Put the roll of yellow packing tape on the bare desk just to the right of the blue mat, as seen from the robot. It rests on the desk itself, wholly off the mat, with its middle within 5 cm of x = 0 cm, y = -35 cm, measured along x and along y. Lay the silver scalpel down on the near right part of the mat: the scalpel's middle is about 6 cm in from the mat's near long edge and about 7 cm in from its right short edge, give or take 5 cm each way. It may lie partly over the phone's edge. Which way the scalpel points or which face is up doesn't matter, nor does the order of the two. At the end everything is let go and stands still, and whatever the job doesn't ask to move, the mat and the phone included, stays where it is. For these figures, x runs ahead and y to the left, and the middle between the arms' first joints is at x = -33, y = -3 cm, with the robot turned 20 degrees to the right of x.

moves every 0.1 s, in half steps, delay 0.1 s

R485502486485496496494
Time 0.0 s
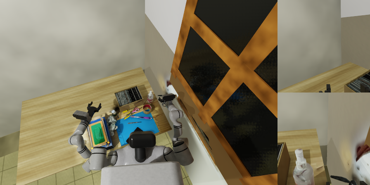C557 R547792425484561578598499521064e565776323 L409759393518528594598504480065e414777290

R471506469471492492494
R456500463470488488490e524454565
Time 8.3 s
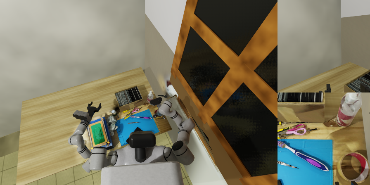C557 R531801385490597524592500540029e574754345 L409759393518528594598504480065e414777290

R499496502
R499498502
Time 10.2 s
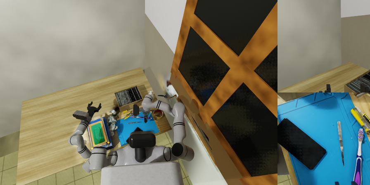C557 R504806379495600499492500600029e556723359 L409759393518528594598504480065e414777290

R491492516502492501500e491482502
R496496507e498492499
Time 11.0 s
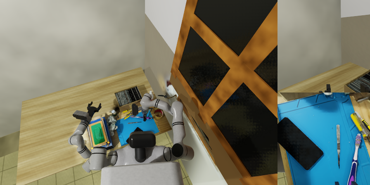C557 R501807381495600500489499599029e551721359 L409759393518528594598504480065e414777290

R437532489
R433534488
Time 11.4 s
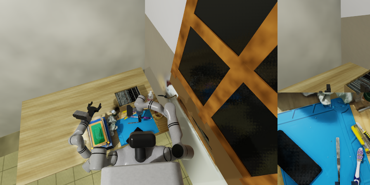C557 R489812380495600500490499599029e541724357 L409759393518528594598504480065e414777290

R461532489
R458546495
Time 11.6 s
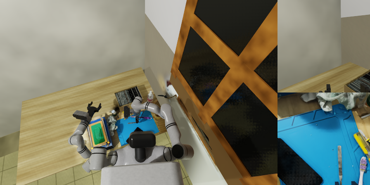C557 R486814380495600501490499599029e536726356 L409759393518528594598504480065e414777290

R445554487
R466534489
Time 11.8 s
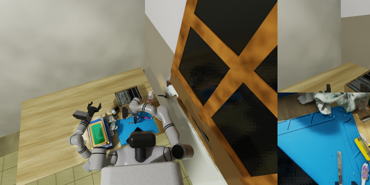C557 R481820380495600501490499599029e530728353 L409759393518528594598504480065e414777290

R484526489
R495528496
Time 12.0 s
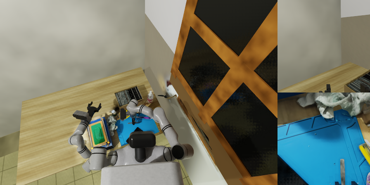C557 R479822379495600500489499599029e527730352 L409759393518528594598504480065e414777290

R497526495
R499520496
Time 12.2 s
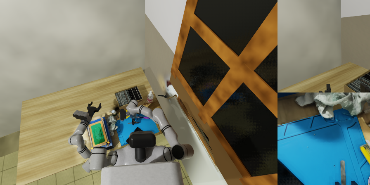C557 R478824379495600500489499599029e526731351 L409759393518528594598504480065e414777290

R502516499
R503514497
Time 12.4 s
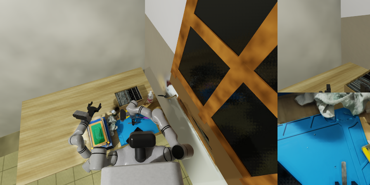C557 R478826379495600500489499599029e525732350 L409759393518528594598504480065e414777290

R501512496500500500494
R501514496500500500494
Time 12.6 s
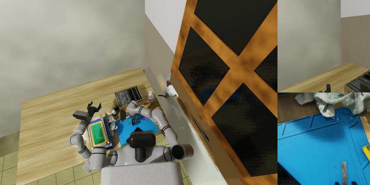C557 R478826379495600500489499599027e525732350 L409759393518528594598504480065e414777290

R502514499500500500491
R502516499500500500494
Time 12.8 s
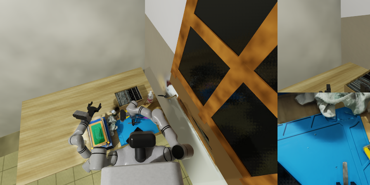C557 R477826378494600500489499599022e525732350 L409759393518528594598504480065e414777290

R508516502500500500494
R510514503
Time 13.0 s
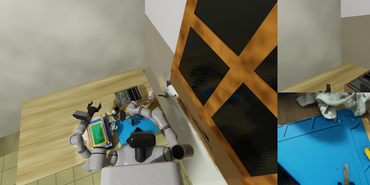C557 R477826378493600500489500599016e526733350 L409759393518528594598504480065e414777290

R512512503
R514512504
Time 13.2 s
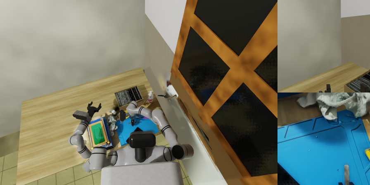C557 R477826378493600500489500599015e526733351 L409759393518528594598504480065e414777290

R513512506501500496491e496498499
R513512506501500496491e494498498
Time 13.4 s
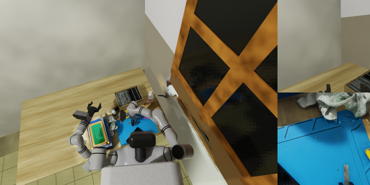C557 R477827378492600499489500599009e526732351 L409759393518528594598504480065e414777290

R511510505
R515510500
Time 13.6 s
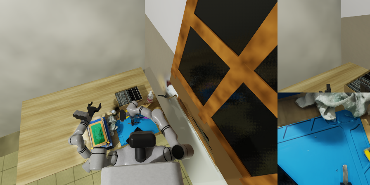C557 R477827378493600500489499599009e526732351 L409759393518528594598504480065e414777290

R511498499
R511486499
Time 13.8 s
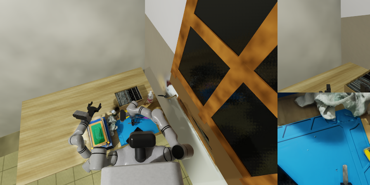C557 R477827378493600500489499599009e526732351 L409759393518528594598504480065e414777290

R511464499
R508448500
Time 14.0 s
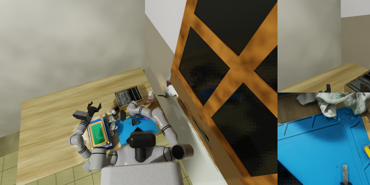C557 R479824378495600500489499599009e527730352 L409759393518528594598504480065e414777290

R504464501
R502488501
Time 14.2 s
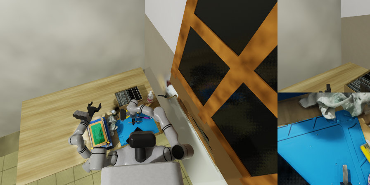C557 R479819378494600500489499599009e529728353 L409759393518528594598504480065e414777290

hold
hold
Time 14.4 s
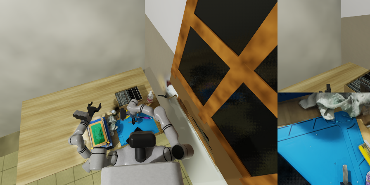C557 R479819378494600500489499599009e529728353 L409759393518528594598504480065e414777290

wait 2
R524500490500508500500
R547498480500518500500
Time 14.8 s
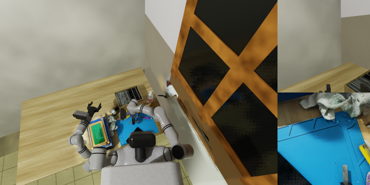C557 R480819376494600500491499600009e532727354 L409759393518528594598504480065e414777290

R567498481500518500500
R571496482500514500500
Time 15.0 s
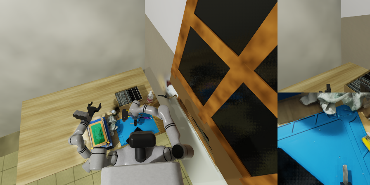C557 R486819374494600500498500600009e540727357 L409759393518528594598504480065e414777290

R562498484500512500500
R561498483502512501500
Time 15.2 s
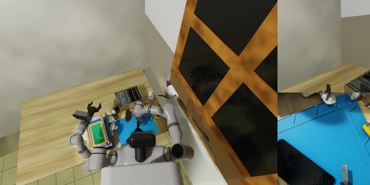C557 R494818371494600501504500600009e549726358 L409759393518528594598504480065e414777290

R566498479502514501500
R563498482500512500500
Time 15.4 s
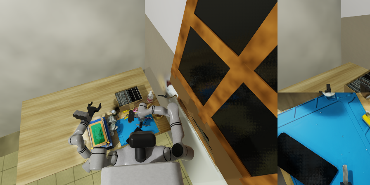C557 R499818369494600501508499600009e554725358 L409759393518528594598504480065e414777290

R556518484500510500500
R552540483500510500500
